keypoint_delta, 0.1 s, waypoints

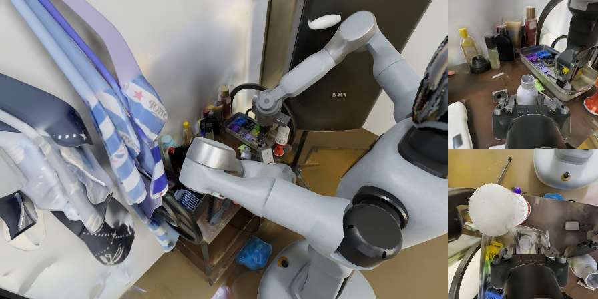R 173 889 780, 4 99 16, -51 16 -85, 39. L 92 878 698, -29 57 77, 93 0 36, 43. Camera 917, 0 77 64, 100 0 0

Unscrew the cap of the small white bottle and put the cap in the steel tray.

R499470500499502495502500503 L502501498481502492515501505
